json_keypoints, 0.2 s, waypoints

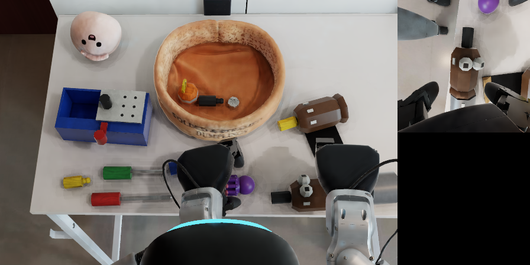R 257 -167 64, 1 1 -100, 98 18 1, 66, tips -19 45 129, -20 121 126, -50 44 58. L 279 -27 17, 4 -48 -88, 99 -9 9, 49, tips 12 54 125, 14 112 132, 46 41 54. Camera 1 3 849, 40 4 -92, 3 -100 -3
{"right": {"points": [256.0, -167.9, 184.4, 214.8, -174.5, 64.1, 299.0, -159.3, 64.8], "thumb": [-18.7, 44.8, 128.7], "index": [-20.4, 120.9, 126.4], "middle": [-50.2, 43.9, 58.4]}, "left": {"points": [274.5, 30.4, 121.8, 313.7, -30.1, 19.8, 244.8, -23.7, 13.2], "thumb": [12.4, 53.9, 124.9], "index": [13.9, 112.4, 132.0], "middle": [46.1, 40.8, 54.3]}}

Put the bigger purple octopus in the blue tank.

{"right": {"points": [255.0, -168.4, 184.3, 212.7, -175.2, 63.5, 301.4, -158.9, 65.2], "thumb": [-18.6, 45.9, 128.8], "index": [-20.3, 120.4, 126.4], "middle": [-50.2, 43.9, 58.3]}, "left": {"points": [272.6, 26.5, 120.4, 305.3, -33.4, 17.2, 246.4, -27.4, 12.2], "thumb": [11.4, 57.4, 124.6], "index": [13.5, 110.6, 131.7]}}
